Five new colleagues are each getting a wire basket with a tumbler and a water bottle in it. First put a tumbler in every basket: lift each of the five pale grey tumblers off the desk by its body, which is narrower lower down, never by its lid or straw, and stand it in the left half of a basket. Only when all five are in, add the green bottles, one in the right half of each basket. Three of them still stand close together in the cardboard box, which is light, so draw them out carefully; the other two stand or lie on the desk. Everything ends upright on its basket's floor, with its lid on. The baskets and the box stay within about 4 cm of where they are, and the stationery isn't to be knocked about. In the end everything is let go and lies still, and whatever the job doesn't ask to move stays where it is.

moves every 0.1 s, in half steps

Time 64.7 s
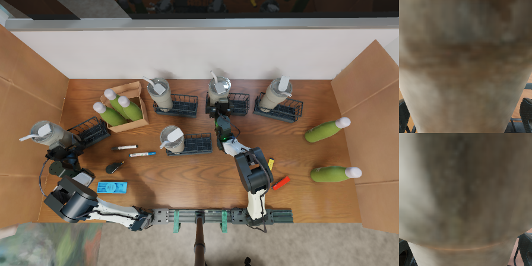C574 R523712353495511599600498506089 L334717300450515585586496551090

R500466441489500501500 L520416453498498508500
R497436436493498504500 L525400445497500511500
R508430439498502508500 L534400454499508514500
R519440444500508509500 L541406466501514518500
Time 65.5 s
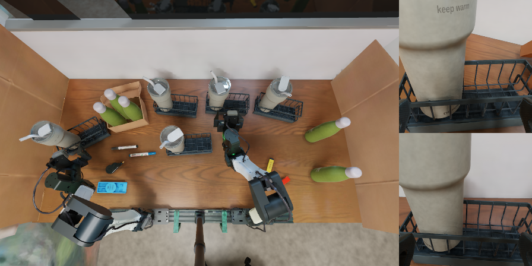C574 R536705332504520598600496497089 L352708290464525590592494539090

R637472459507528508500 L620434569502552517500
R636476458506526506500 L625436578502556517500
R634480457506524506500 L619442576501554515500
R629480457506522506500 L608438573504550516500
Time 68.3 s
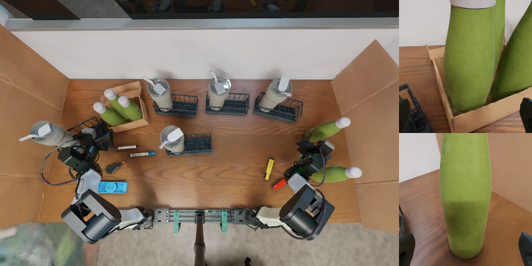C574 R640709297566523571573499432089 L385704312513528595599497488090

R512480514505498497500 L501486502
R512480514506496499500 L500486500
R512482514506498499500 L500488500
R512482514506498499500 L500488500
R512482514506498499500 L500488500
R512482514506496499500 L500488500
R512480514506496499500 L500488500
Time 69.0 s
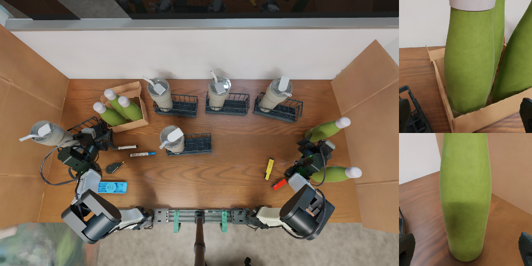C574 R641708297567522571573499432089 L385704312513528595599497487090

R510486510 L502488499
R508488510 L502488499
R508490510 L502490499
R507490508 L502490499
R507490508 L502490499
R507490508 L502488499
R507490508 L500488500
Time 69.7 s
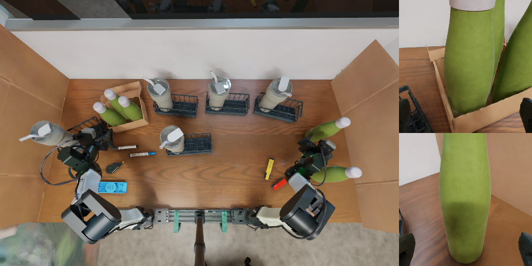C574 R641708297566522572574499432089 L385704312513528595599497487090

R505490509 L502490499
R505492509 L502490499
R503496505 L502490499
R502498504 L502490499
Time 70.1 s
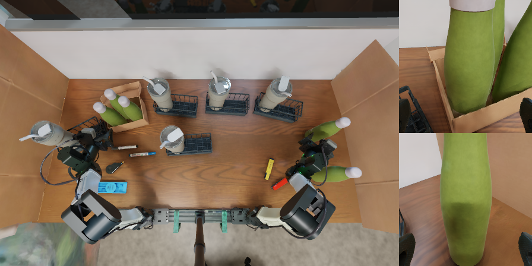C574 R642707298566521572574499433089 L385704312513528595599497487090

R502496504 L502490499
R502498504 L500490500
R502496504 L500492500
R502498504
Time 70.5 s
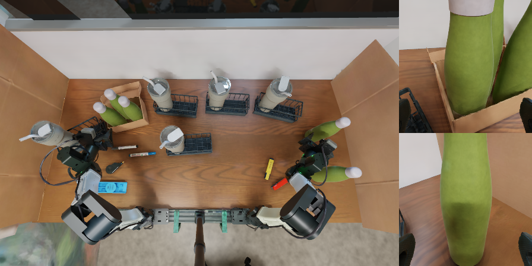C574 R642707298566521572574499433089 L385703312513528595599498487090

R502496504
R502498504
R512504514 L503508514503500501500
R522512524504500498500 L506518528
R531518536505500497500 L511532544503500496500
R535522540505500497500 L507556551498496492500
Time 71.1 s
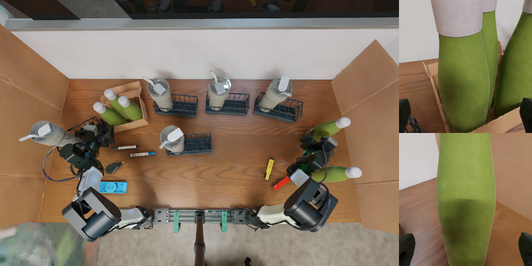C574 R645710302566519573574499433089 L388701317515523596599504484090

R539518542 L503562555496494489500
R540516544505500497500 L499558557496492489500
R536508542505500497500 L495548557496492489500
R534510538 L493546554496490489500
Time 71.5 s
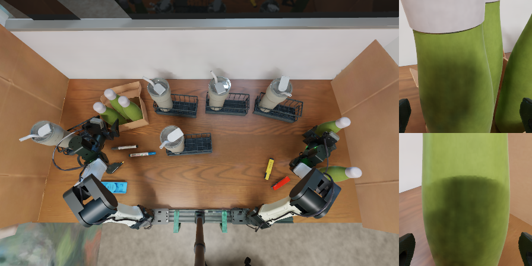C574 R652713309566516573574499433089 L390706326516521596598503483090

R526504531 L491540542494490489500
R521502525502500499500 L490538533494490489500
R511506512 L490534519493492492500
R506510506 L490534510493492492500
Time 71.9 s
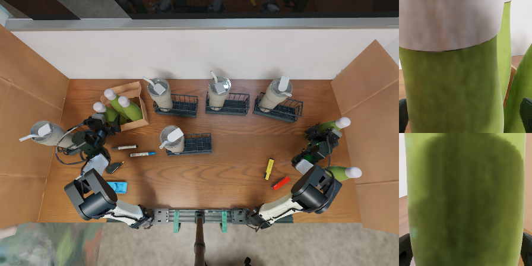C574 R655712313567514573574499433089 L390706331516520597599503484090

R502508504498500501460 L489534504493492492460
R502504504500500500460 L490536503493492492460
R502504504500500500460 L492536502493494492460
R502504504500500500460 L492536502493494492460
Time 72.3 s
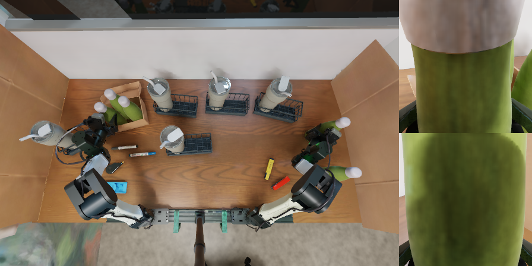C574 R655713313567514573574499433070 L390706331515520597599502485065

R502504504500500500460 L494536501493496492460
R502504504 L494536501493496492460
R503478505504500498490 L493510504497496495490
R503452505504500495490 L491482505501496497490
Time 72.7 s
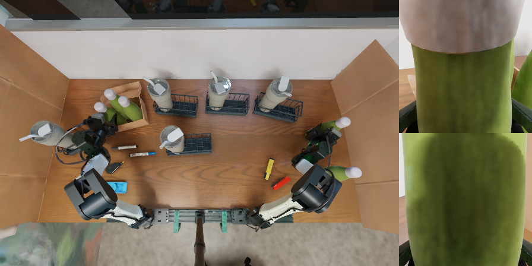C574 R655713313567514573574499433070 L390706331515520597599502485065

R503424505508500493490 L492456507502496499490
R502398504511500492490 L493430504505496502490
R497374506512496489490 L496404502509496504490
R492350511516492487490 L498382501513496507490
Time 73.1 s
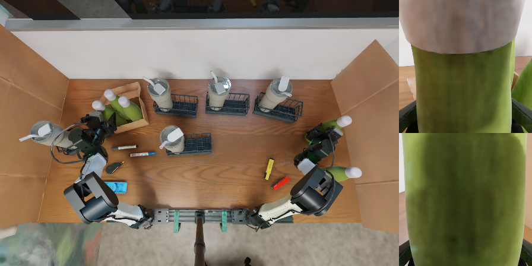C574 R655711313566520573574499433070 L390702331514523596599499485065

R479322525518482483490 L500366500515496506490
R467306536520474482490 L500358500513496507490
R454308545518468483490 L497362499512494505490
R444316549516466484490 L495366498512490505490
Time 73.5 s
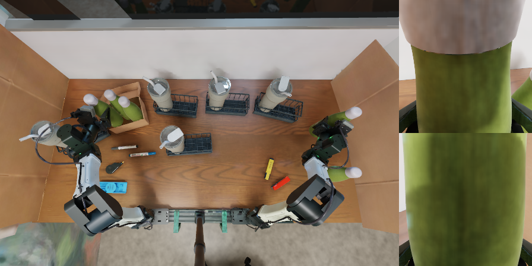C574 R653695318558520579580501441070 L390685331514523596599500486065

R445326546515466485490 L486378492511482503490
R445330546515466485490 L482390487510474501490
R450334541516468484490 L473400480510462501490
R452338533518470483490 L469406476507456501490
